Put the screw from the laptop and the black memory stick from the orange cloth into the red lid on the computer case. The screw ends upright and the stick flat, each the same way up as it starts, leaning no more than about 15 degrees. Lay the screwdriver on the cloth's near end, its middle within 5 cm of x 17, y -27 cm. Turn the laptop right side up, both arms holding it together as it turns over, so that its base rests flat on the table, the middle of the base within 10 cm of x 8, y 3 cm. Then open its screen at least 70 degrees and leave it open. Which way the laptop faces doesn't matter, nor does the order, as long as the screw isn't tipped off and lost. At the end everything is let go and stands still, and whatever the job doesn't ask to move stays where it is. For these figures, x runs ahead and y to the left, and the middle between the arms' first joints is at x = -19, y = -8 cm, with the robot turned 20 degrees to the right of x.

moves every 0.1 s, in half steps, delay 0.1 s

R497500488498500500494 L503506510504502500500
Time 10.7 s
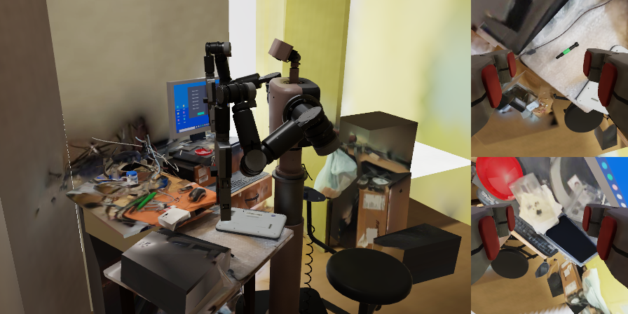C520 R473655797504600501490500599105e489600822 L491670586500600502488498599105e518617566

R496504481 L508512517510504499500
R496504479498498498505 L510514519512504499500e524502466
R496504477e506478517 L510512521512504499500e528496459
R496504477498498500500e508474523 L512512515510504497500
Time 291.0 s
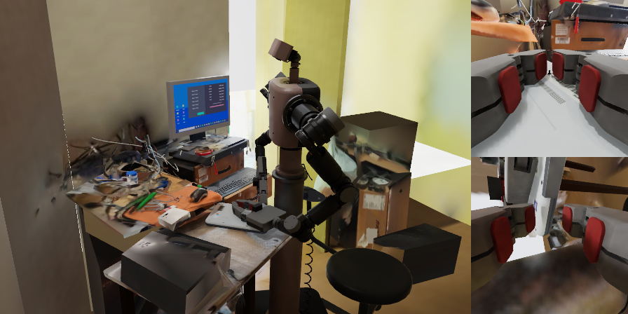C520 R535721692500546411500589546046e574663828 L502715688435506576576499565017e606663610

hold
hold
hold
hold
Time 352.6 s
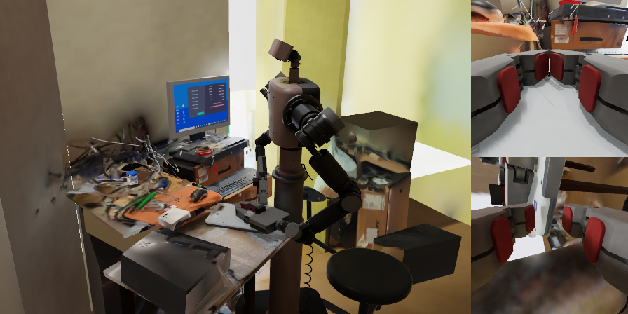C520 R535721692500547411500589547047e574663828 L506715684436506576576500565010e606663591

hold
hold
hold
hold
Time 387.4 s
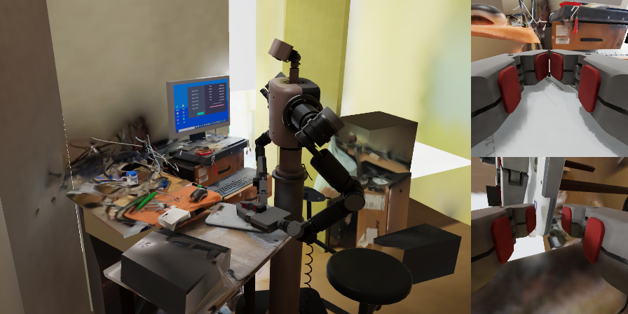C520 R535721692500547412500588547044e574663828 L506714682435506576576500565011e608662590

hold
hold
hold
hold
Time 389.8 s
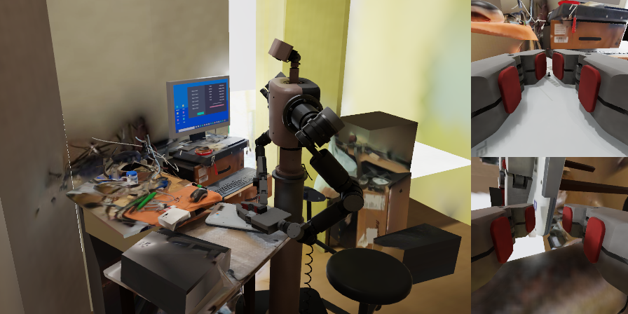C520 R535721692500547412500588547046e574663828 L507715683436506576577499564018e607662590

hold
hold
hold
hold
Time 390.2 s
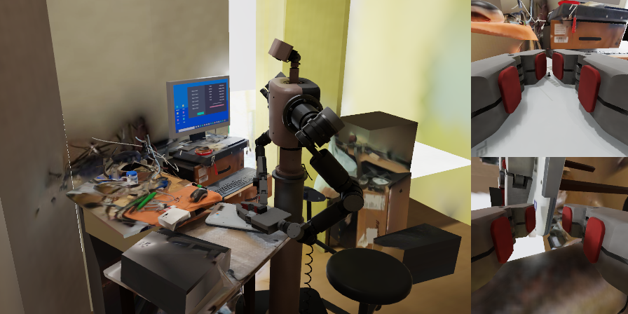C520 R535721692500547412500588547046e574663828 L507715683436506576577499564018e607662590

hold
hold
hold
hold
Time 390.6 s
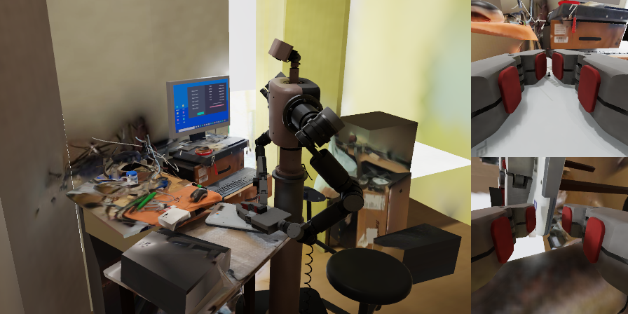C520 R535721692500547412500588547046e574663828 L507715683436506576577499564018e607662590

hold
hold
hold
hold
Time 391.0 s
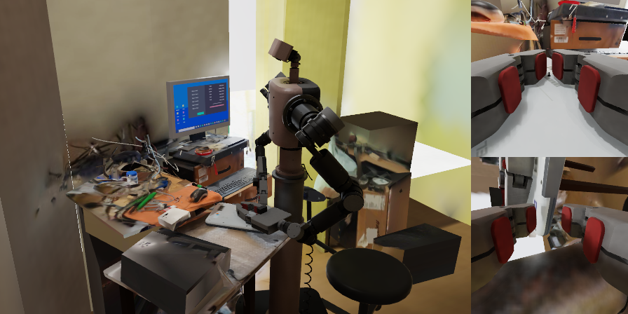C520 R535721692500547412500588547045e574663828 L507715683436506576577499564018e607662590

hold
hold
hold
hold
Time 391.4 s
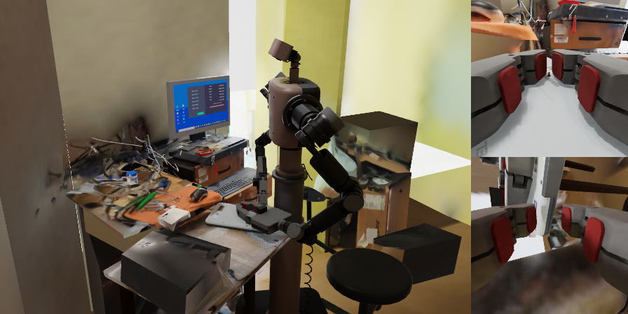C520 R535721692500547412500588547045e574663828 L507715683436506576577499564018e607662590

hold
hold
hold
hold
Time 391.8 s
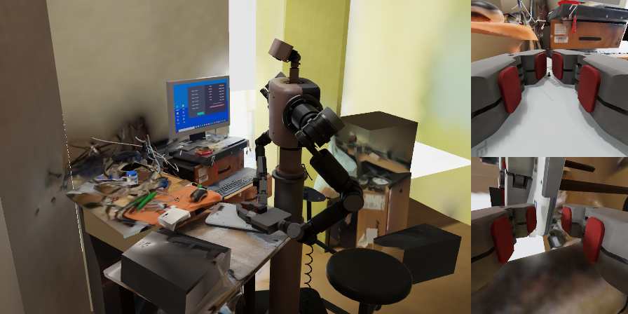C520 R535721692500547412500588547044e574663828 L507715683436506576577499564018e607662590

hold
hold
hold
hold
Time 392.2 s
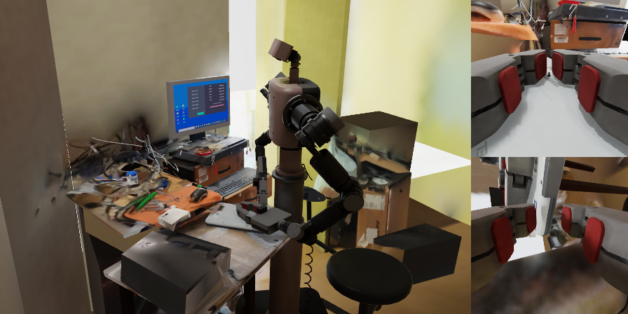C520 R535721692500547412500588547044e574663828 L507715683436506576577499564018e607662590

hold
hold
hold
hold
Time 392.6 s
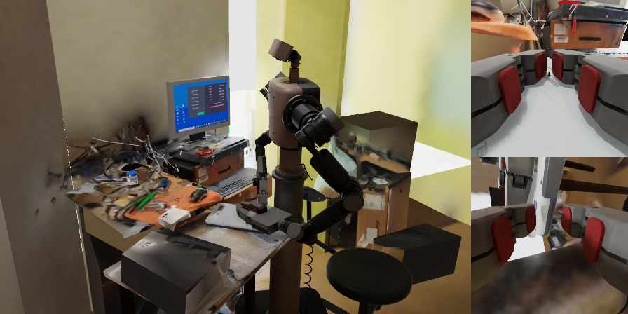C520 R535721692500547412500588547044e574663828 L507715683436506576577499564018e607662590

hold
hold
L500500498
L502500496
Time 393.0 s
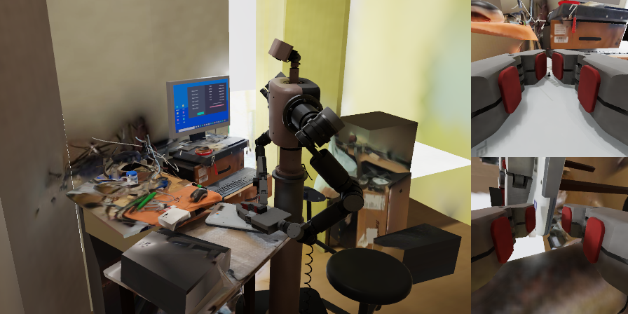C520 R535721692500547412500588547044e574663828 L507715683436506576577499564018e608662590

L502500496
L504500496
hold
L502500496
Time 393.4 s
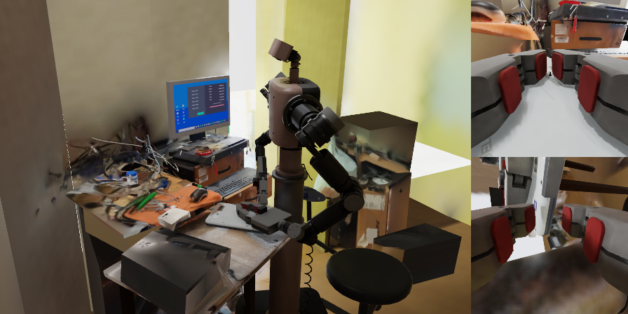C520 R535721692500547412500588547046e574663828 L507715682435506576576500565018e608662590

L502500496
L502500496
L502500496
hold
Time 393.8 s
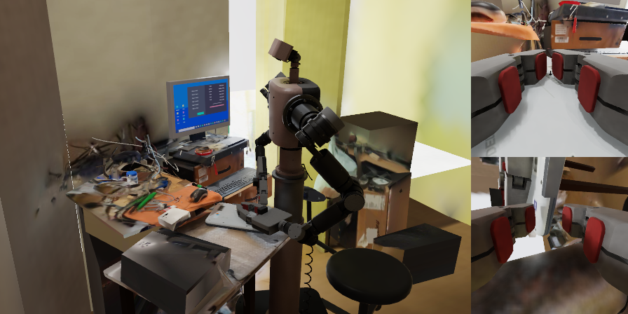C520 R535721692500547412500588547045e574663828 L508715681435506576576500565018e608662590

L502502498
L502504498
hold
hold
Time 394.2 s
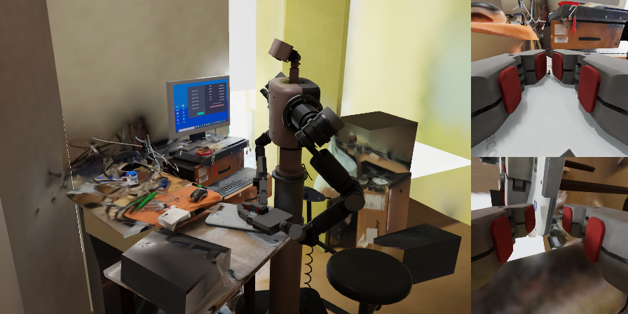C520 R535721692500547412500588547046e574663828 L509715681436506576576500565018e608662590

hold
hold
hold
hold
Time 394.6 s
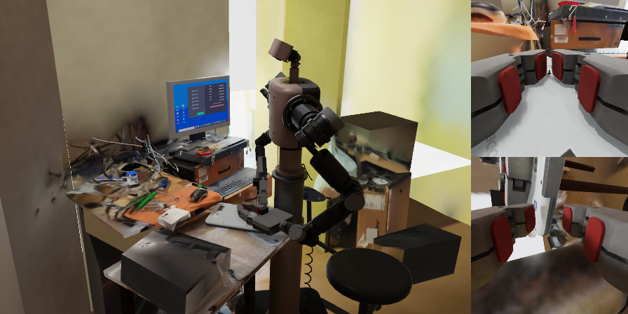C520 R535721692500547412500588547046e574663828 L509715681436506576576500565018e608662590

hold
hold
hold
hold
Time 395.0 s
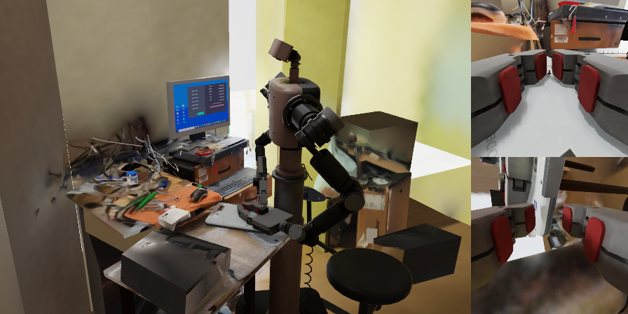C520 R535721692500547412500588547046e574663828 L509715681436506576576500564018e608662590

hold
hold
hold
hold
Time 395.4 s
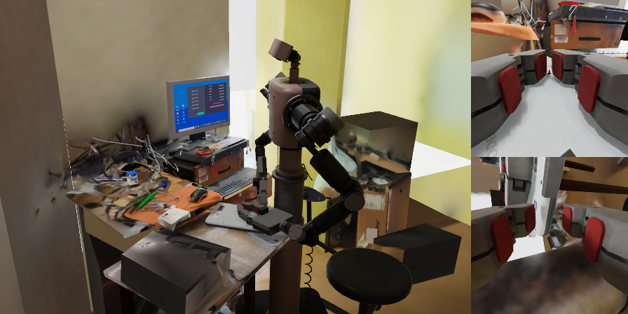C520 R535721692500547412500588547046e574663828 L509715681436506576576500564018e608662590

hold
hold
hold
hold
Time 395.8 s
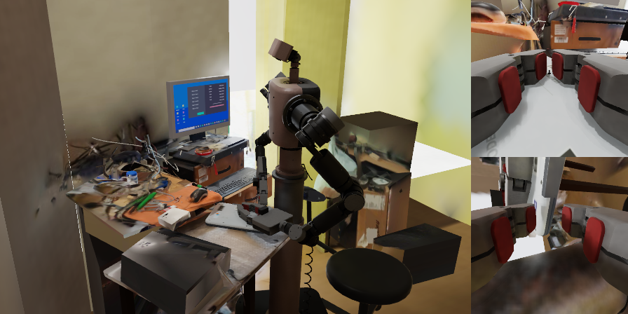C520 R535721692500547412500588547044e574663828 L509715681436506576576500564018e608662590

hold
hold
hold
hold
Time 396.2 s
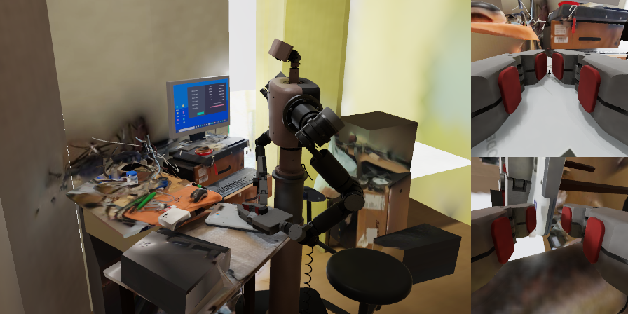C520 R535721692500547412500588547045e574663828 L509715681436506576576500564018e608662590

hold
hold
hold
hold
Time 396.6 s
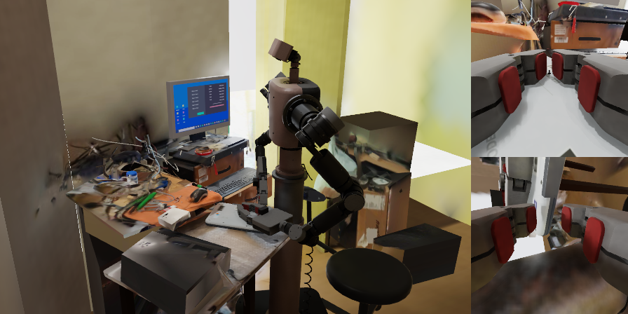C520 R535721692500547412500588547045e574663828 L509715681436506576576500564018e608662590

hold
hold
hold
hold
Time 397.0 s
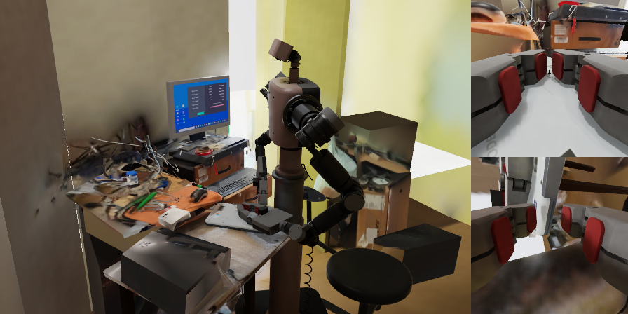C520 R535721692500547412500588547044e574663828 L509715681436506576576500564018e608662590

hold
hold
hold
hold
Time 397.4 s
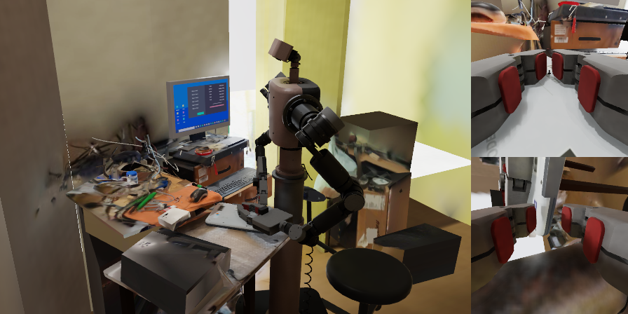C520 R535721692500547412500588547044e574663828 L509715681436506576576500564018e608662590

hold
hold
hold
hold
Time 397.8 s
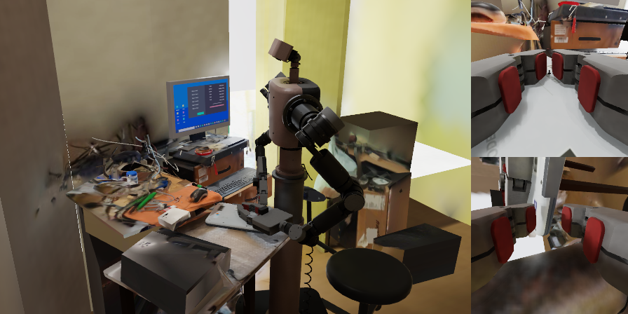C520 R535721692500547412500588547044e574663828 L509715681436506576576500564018e608662590

hold
hold
hold
hold
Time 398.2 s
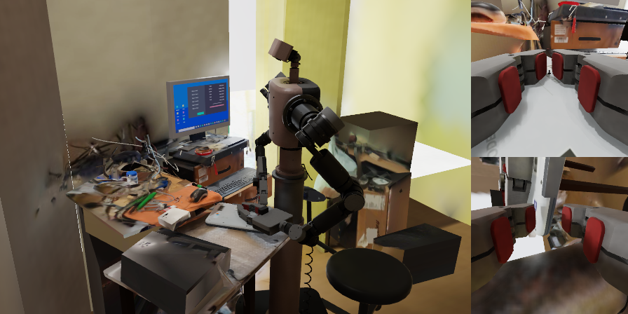C520 R535721692500547412500588547045e574663828 L509715681436506576576500564018e608662590

hold
hold
hold
hold
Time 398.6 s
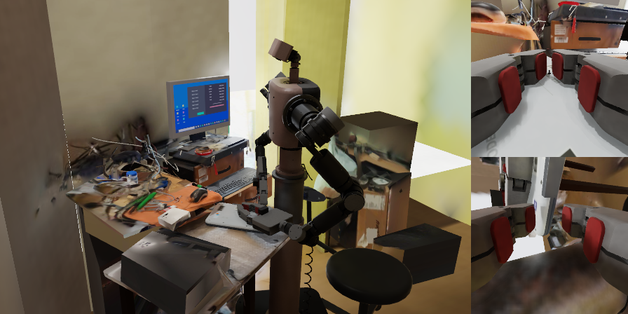C520 R535721692500547412500588547045e574663828 L509715681436506576576500564018e608662590

hold
hold
hold
hold
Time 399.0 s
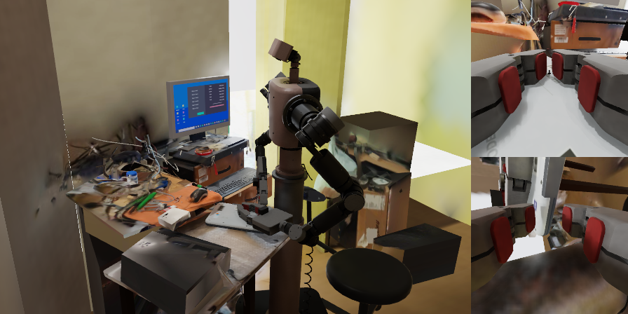C520 R535721692500547412500588547045e574663828 L509715681436506576576500564018e608662590

hold
hold
hold
hold
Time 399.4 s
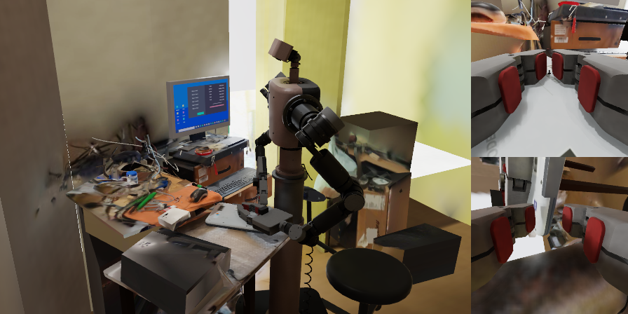C520 R535721692500547412500588547046e574663828 L509715681436506576576500564018e608662590

hold
hold
hold
hold
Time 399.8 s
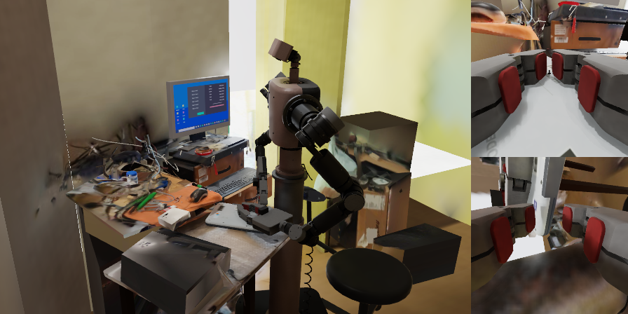C520 R535721692500547412500588547046e574663828 L509715681436506576576500564018e608662590

hold
hold
hold
hold
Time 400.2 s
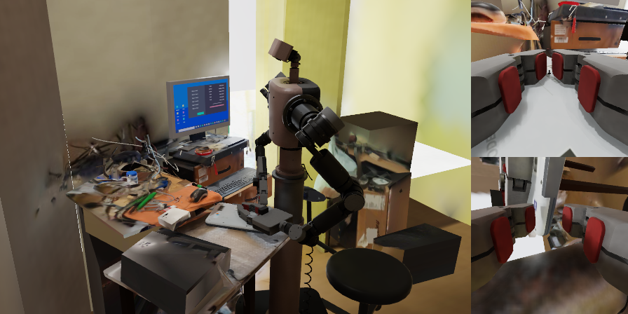C520 R535721692500547412500588547046e574663828 L509715681436506576576500564018e608662590

hold
L498498502
L498496504
L500500502
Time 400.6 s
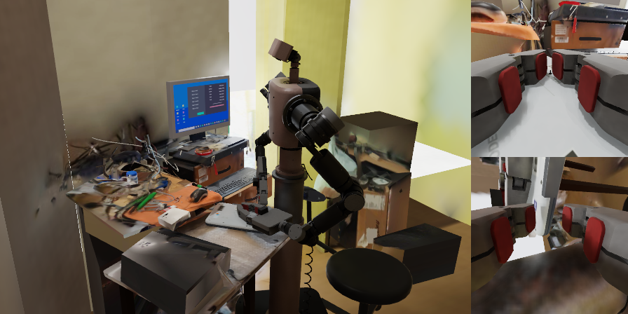C520 R535721692500547412500588547046e574663828 L508715681435506576576500565018e608662590

hold
hold
hold
hold
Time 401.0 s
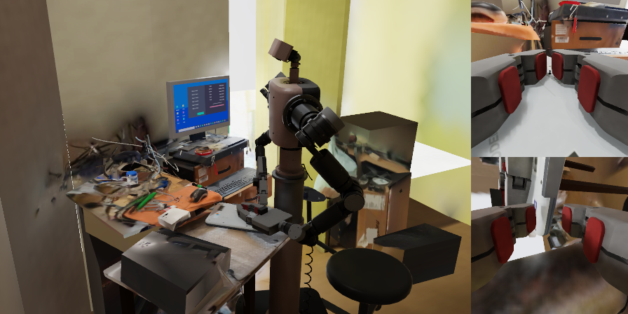C520 R535721692500547412500588547045e574663828 L508715681435506576576500565018e608662590

hold
hold
hold
hold
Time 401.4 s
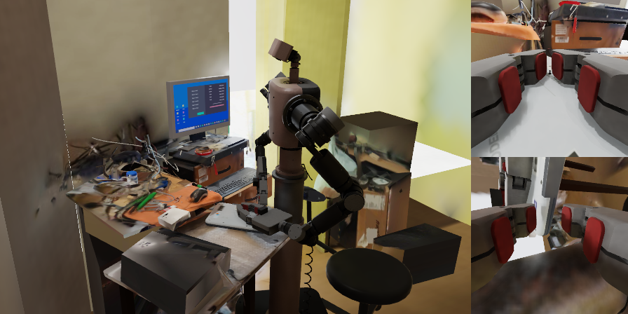C520 R535721692500547412500588547043e574663828 L508715681435506576576500565018e608662590

hold
hold
hold
hold
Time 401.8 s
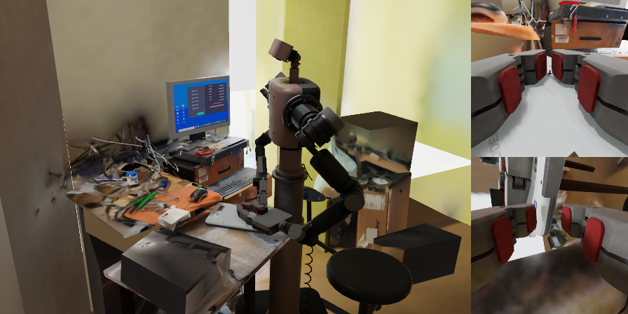C520 R535721692500547412500588547045e574663828 L508715681435506576576500565018e608662590

hold
hold
hold
hold
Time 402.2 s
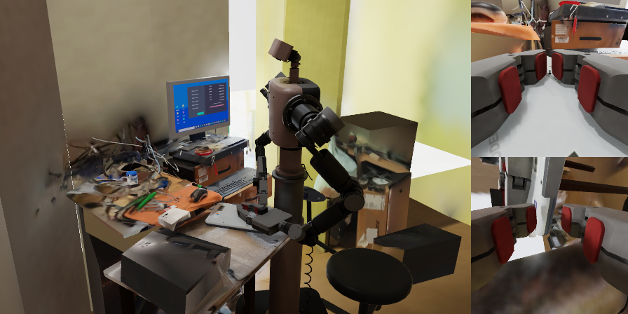C520 R535721692500547412500588547044e574663828 L508715681435506576576500565018e608662590

hold
hold
hold
hold
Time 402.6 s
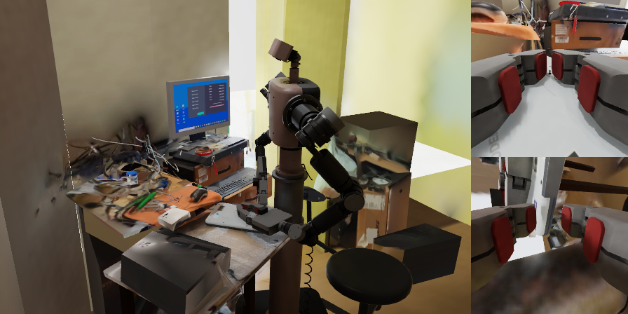C520 R535721692500547412500588547044e574663828 L508715681435506576576500565018e608662590

hold
hold
hold
hold
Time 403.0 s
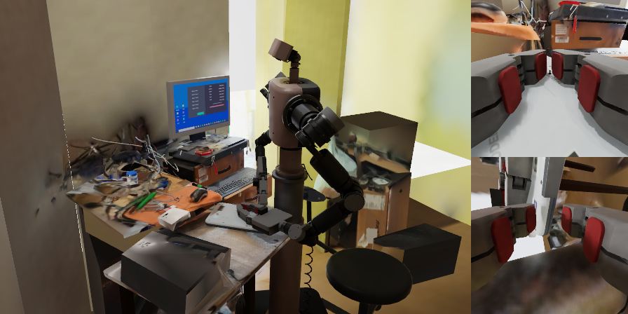C520 R535721692500547412500588547044e574663828 L508715681435506576576500565018e608662590

hold
hold
hold
hold
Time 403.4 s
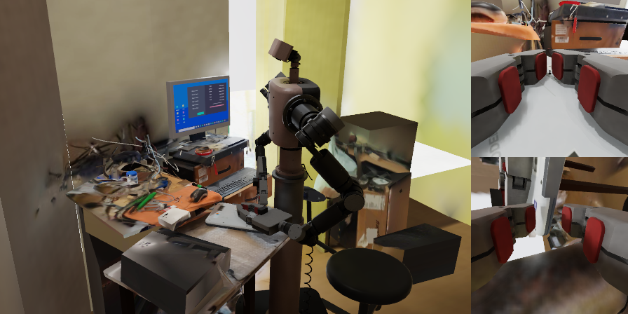C520 R535721692500547412500588547044e574663828 L508715681435506576576500565018e608662590

hold
hold
hold
hold
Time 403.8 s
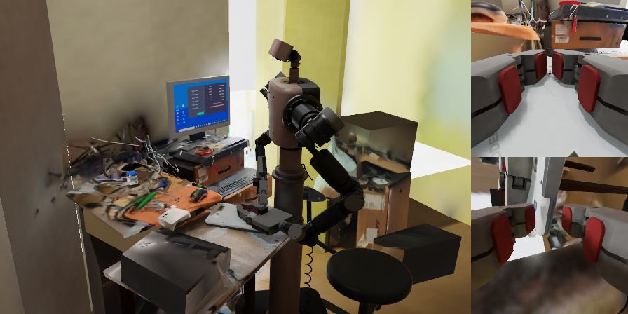C520 R535721692500547412500588547045e574663828 L508715681435506576576500565018e608662590

hold
hold
hold
hold
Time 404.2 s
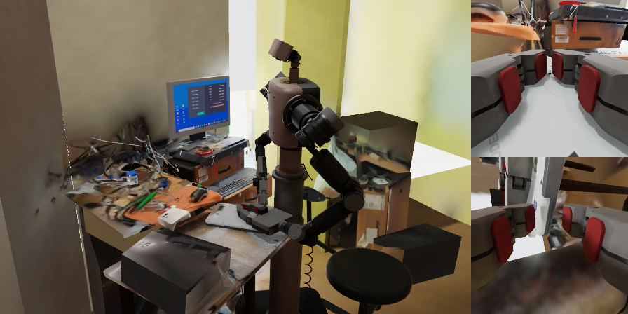C520 R535721692500547412500588547045e574663828 L508715681435506576576500565018e608662590

hold
hold
hold
hold
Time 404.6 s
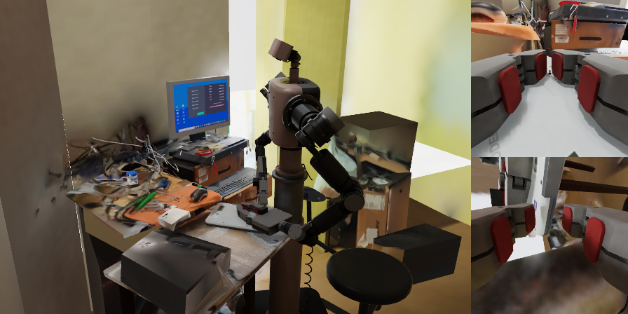C520 R535721692500547412500588547047e574663828 L508715681435506576576500565018e608662590

hold
hold
hold
hold
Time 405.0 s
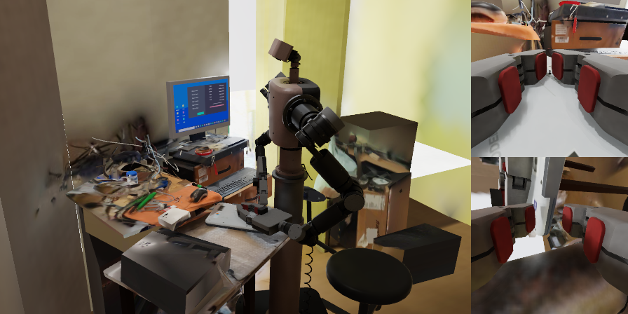C520 R535721692500547412500588547046e574663828 L508715681435506576576500565018e608662590

hold
hold
hold
hold
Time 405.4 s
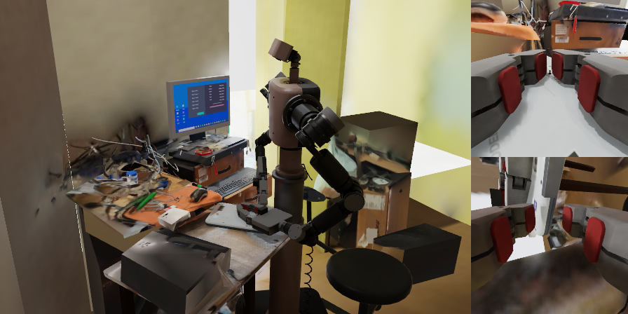C520 R535721692500547412500588547046e574663828 L508715681435506576576500565018e608662590

hold
hold
hold
hold
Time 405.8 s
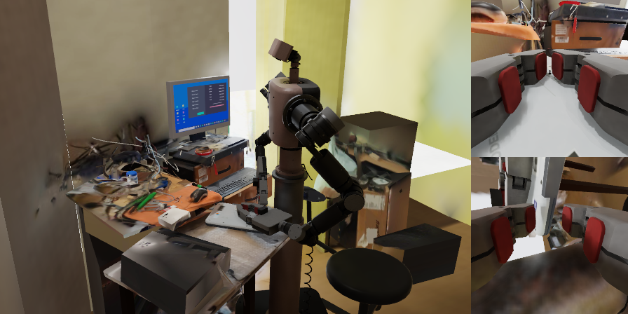C520 R535721692500547412500588547046e574663828 L508715681435506576576500565018e608662590

hold
hold
hold
hold
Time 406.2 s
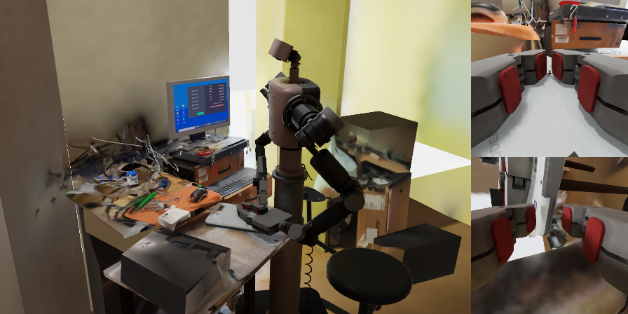C520 R535721692500547412500588547046e574663828 L508715681435506576576500565018e608662590

hold
hold
hold
hold
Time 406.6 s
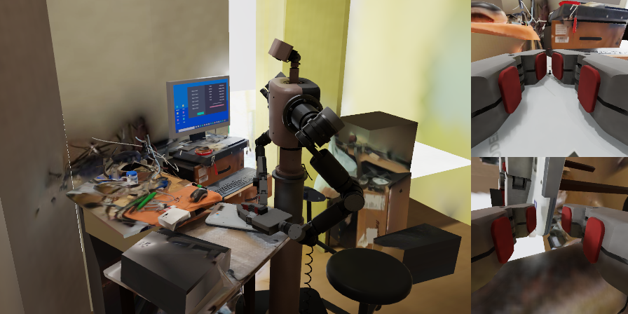C520 R535721692500547412500588547045e574663828 L508715681435506576576500565018e608662590

hold
hold
hold
L500502500500500500494
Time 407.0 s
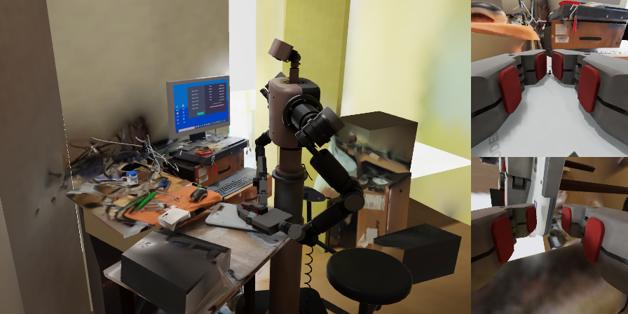C520 R535721692500547412500588547043e574663828 L508715681435506576576500565018e608662590

L500502500500500500494
hold
hold
hold
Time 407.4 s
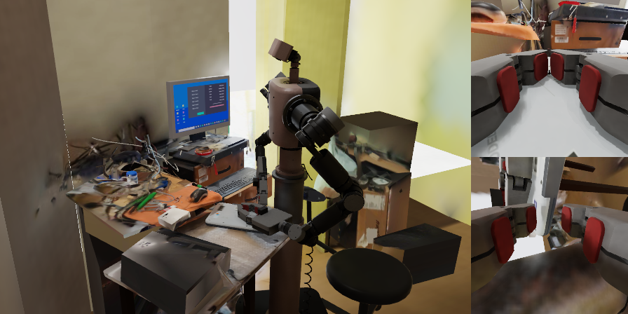C520 R535721692500547412500588547044e574663828 L508715681436506576576500565011e608662590

hold
hold
hold
hold
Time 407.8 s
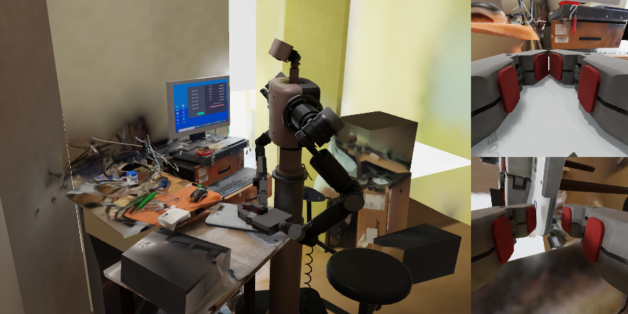C520 R535721692500547412500588547044e574663828 L508715681436506576576500565011e608662590

hold
hold
hold
hold
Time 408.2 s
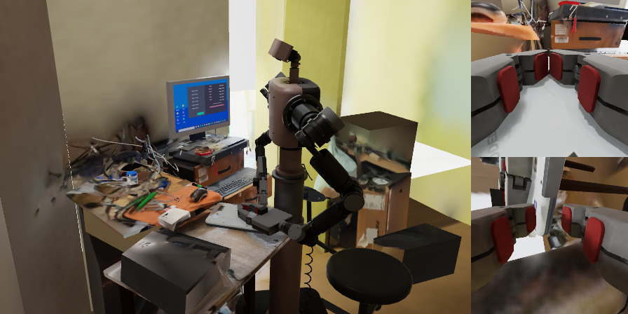C520 R535721692500547412500588547044e574663828 L508715681436506576576500565011e608662590

hold
hold
hold
hold
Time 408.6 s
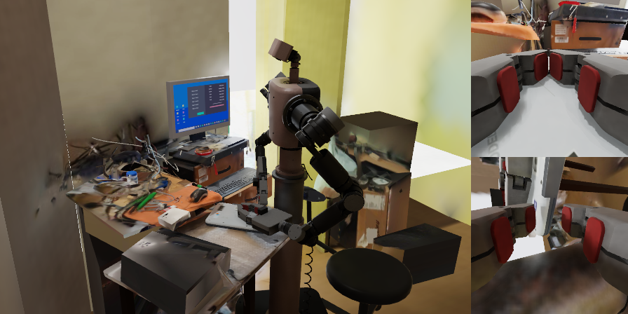C520 R535721692500547412500588547044e574663828 L508715681436506576576500565011e608662590

hold
hold
hold
hold
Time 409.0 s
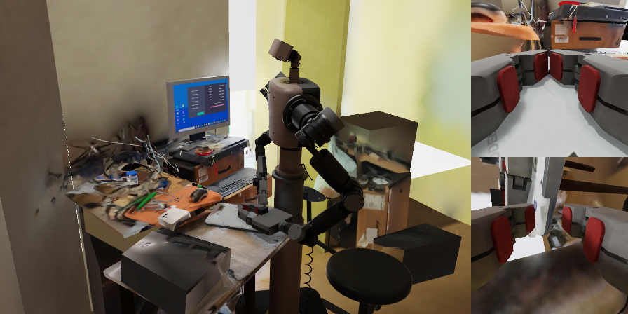C520 R535721692500547412500588547045e574663828 L508715681436506576576500565011e608662590

hold
hold
hold
hold
